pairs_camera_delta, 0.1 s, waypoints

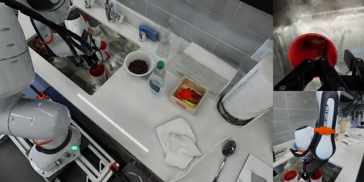R -260 -144 1051, 2 49 87, -69 -62 37, 35. Camera 822, 1 -45 -90

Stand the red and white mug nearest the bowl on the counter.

position x=+3 y=+5 z=+16 rotation rx=+0.1 ry=+1.2 rz=+0.2 grip=-1
